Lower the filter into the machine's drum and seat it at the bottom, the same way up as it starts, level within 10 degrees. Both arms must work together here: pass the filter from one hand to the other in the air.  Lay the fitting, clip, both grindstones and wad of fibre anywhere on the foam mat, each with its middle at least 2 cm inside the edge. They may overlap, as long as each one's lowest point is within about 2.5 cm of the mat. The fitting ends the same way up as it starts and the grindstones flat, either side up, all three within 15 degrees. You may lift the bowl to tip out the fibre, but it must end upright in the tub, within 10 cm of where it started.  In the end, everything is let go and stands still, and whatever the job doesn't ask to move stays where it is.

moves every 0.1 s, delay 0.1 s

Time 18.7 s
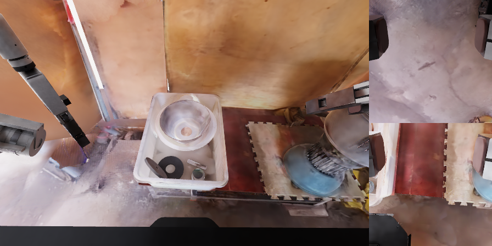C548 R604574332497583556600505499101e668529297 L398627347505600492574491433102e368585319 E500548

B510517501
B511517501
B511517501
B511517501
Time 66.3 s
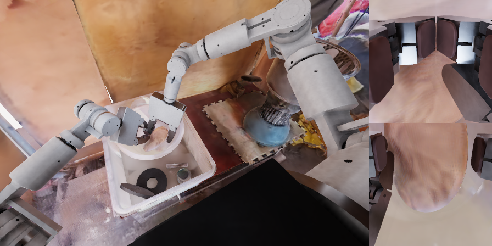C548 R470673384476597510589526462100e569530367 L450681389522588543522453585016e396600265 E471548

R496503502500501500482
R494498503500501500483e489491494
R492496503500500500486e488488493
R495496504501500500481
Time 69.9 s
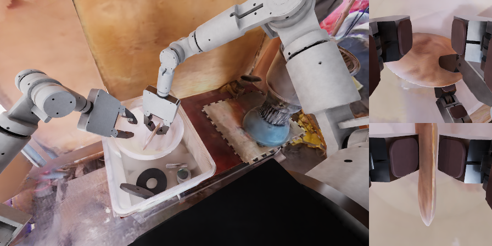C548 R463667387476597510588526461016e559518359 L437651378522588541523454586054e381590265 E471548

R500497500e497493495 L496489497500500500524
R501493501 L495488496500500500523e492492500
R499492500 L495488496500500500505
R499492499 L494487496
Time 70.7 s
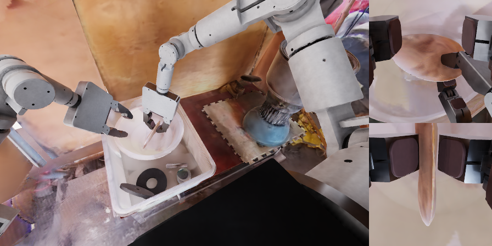C548 R464663387477597511589525461016e559514357 L433641374522588541523454586085e377586265 E471548

R498486501 L497492497500500500508
R498486501 L497492497
R497486501 L497492498
R497486501 L496492498
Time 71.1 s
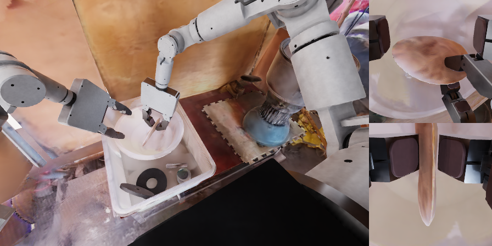C548 R464657386477597510589525461016e560512356 L432637373522588541523454586101e376584265 E471548

R498486501 L496491497
R498488500 L497493498
R498488500 L498494498
R498487500 L498494498
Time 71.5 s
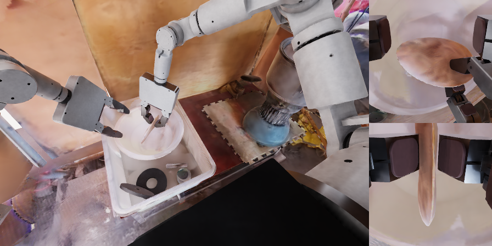C548 R463652387477597510589525461016e561510355 L431634371522588541523454586101e375583265 E471548

R498486501 L498493498
R498486501 L497493498
R497486500 L497493498
R497486500 L497493498
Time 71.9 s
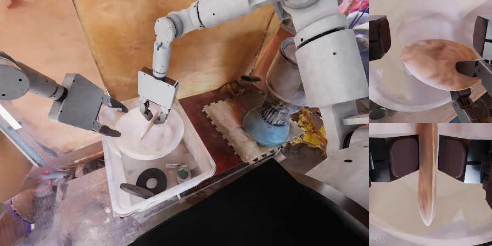C548 R463646387477597510589525461016e562507354 L430631370522588541523454586101e374582265 E471548

R497487500 L498493498
R498489500 L498494498
R498490500 L498496499
R498490500 L499497499
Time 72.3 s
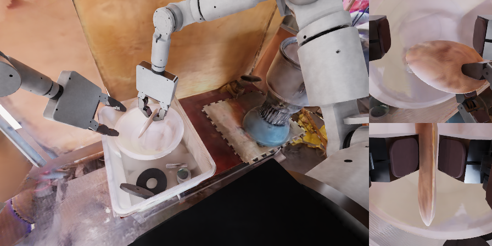C548 R462640387477597510589525461016e562505353 L429629369522588541523454586101e373580265 E471548

R498490500 L499498499
R498492500 L499498499
R498493500 L498498499
R498493500 L499497500
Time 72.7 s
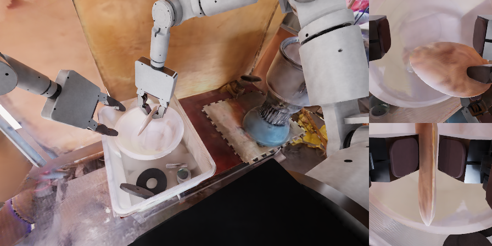C548 R462637388477597510589525461016e563504352 L428628369522588541523454586101e373580265 E471548

R498494500 L499498500e504502501
R498494500 L499498500e504503501
R498495499
R498496499 L500499500
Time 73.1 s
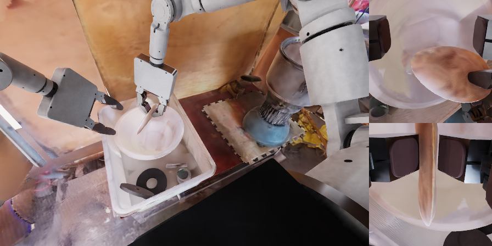C548 R462634388477597510589525461016e563503351 L426626369521588542522454586101e373580265 E471548

R499496500 L500499499
R499496500 L500499499
R498497499 L499499500
R498497499
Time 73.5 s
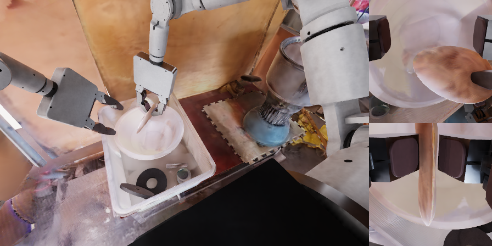C548 R462632388477597510589525461016e563503351 L427626369521588542523454586101e373580265 E471548

R498497499 L500499500
R499498500 L500499499
R499498500
R498497499
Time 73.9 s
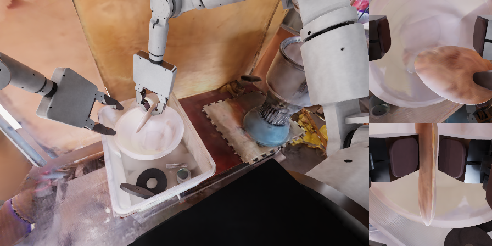C548 R462631388477597510589525461016e563503351 L427626369522588541523454586101e373580265 E471548

R498497499 L500499500
R499498500
R499498500 L499500500
R498497499 L499500500
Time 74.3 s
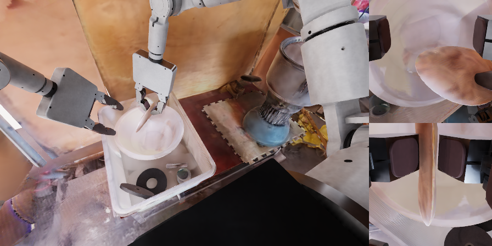C548 R462630388477597510589525461016e563502350 L427626368522588541523454586101e373580265 E471548

R498497499 L499499499
R498498499
R499499499
hold
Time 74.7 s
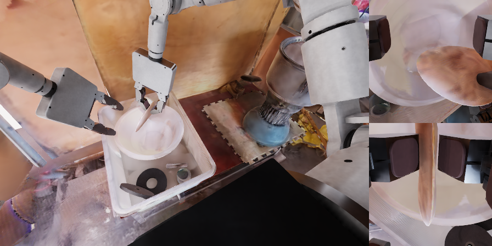C548 R461629388477597511589525461016e563502350 L427626368522588541523454586101e373580265 E471548

hold
hold
hold
hold
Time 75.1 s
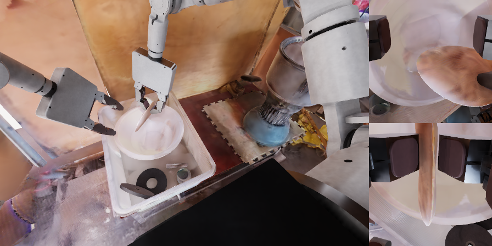C548 R461629388477597510589525461016e563502350 L427626368522588541523454586101e373580265 E471548

hold
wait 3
R507497510501502500500e504496498
R526488534505509500500e515484493
R551475560508517501500e528471486
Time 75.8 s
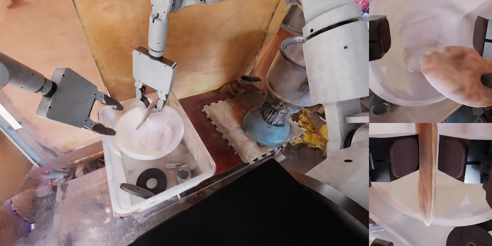C548 R463627391477596513587526459016e565499348 L427626368522588541523454586101e373580265 E471548

R572464574509523503500e540462479
R585458574509527505500e548461473
R587458561508527507500e550465471
R581465544505525508500e548472471
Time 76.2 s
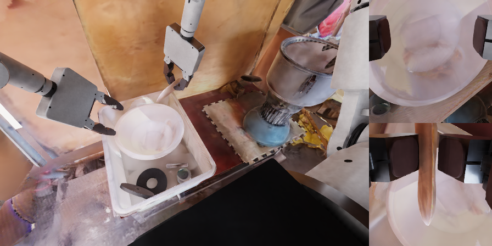C548 R495613420480592533567537435016e581486340 L427626368522588541523454586101e373580266 E471548

R562474526503520508500e539481476
R537485513501512506500e525489484
R514494504500504503500e510496494
R502498501
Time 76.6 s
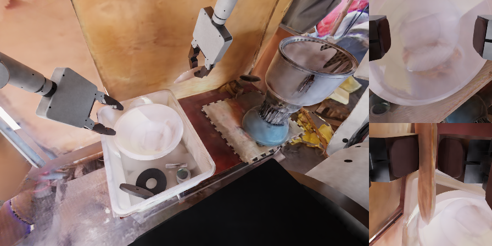C548 R517603431480589541545546423016e595478331 L427626368522588541523454586101e373580265 E471548

hold
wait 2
R501503503e498501501
R502513510500503501500e494504506
R505526519501506502500e491509514
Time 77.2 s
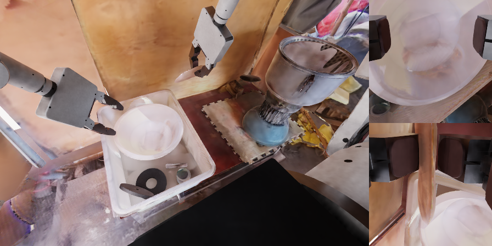C548 R517604432480588542544547423016e595478332 L427626368522588541523454586101e373580265 E471548

R508538527501507502500e488513520
R514549532501509502500e484518526
R520558537502511502500e482523529
R526565538502512502500e481528532
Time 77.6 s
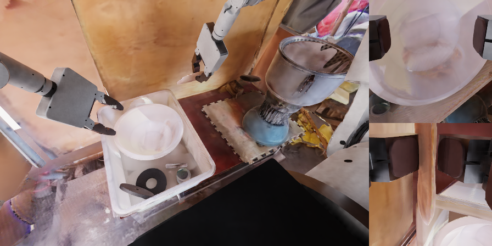C548 R521620445481586547532550420016e589484340 L427626368522588541523454586101e373580265 E471548

R533570535503512502500e481532533
R540571532504512502500e481535531
R545570529504512501500e482538530
R549568523504511500500e483541529
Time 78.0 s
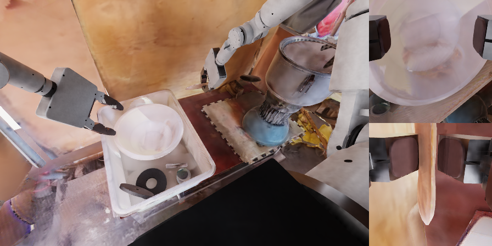C548 R535649461488583555515556419016e582497353 L427626368522588541523454586101e373580265 E471548

R550564518505508499500e485541526
R548555514505507499500e487540522
R546547508505506499500e490537518
R540540504505505499500e491533515
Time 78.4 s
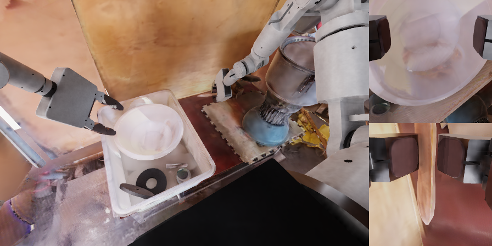C548 R555673470495578563505563423016e576514364 L427626368522588541523454586101e373580265 E471548

R534532501503504499500e493528511
R525523499502502499500e496521507
R514512499e498512504
R505505499e499504501
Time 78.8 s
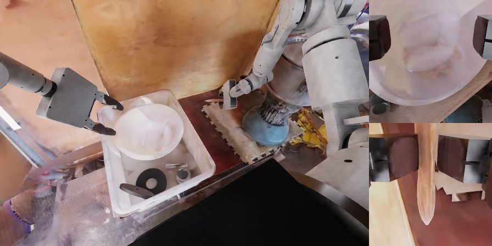C548 R568685470499575566501566425016e573524368 L427626368522588541523454586101e373580265 E471548

hold
hold
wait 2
R500506500
R500512500
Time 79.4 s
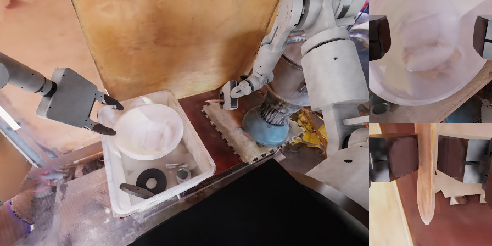C548 R569686470499575566502566425016e573526369 L427626368522588541523454586101e373580265 E471548

R500515499
R500515499
R500515500
R500514500
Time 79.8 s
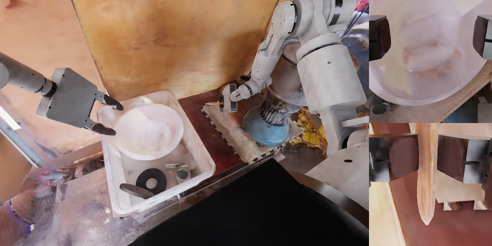C548 R569692470499575566502566425016e572531370 L427626368522588541523454586101e373580265 E471548

R500510499
R500509495
R500510492
R500511491
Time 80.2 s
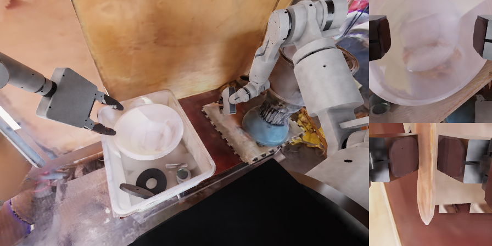C548 R569695470499574567502567426016e570535371 L427626368522588541523454586101e373580265 E471548

R500512490
R500508494
R500508495
R500511494
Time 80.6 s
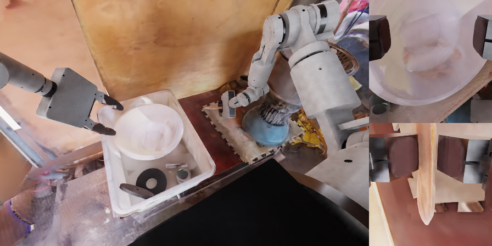C548 R568699467499574567502567426016e568538371 L427626368522588541523454586101e373580265 E471548

R500513493
R500513493
R500508496
R500503498
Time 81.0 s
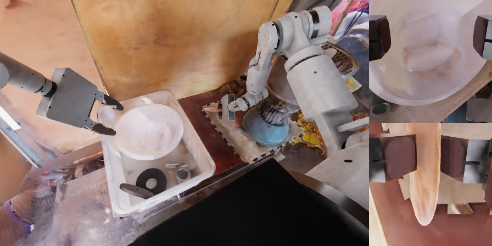C548 R568704464499574567501567426016e566541371 L427626368522588541523454586101e373580265 E471548

hold
R500503500500500500526
R500505500500500500526
R500504500500500500537
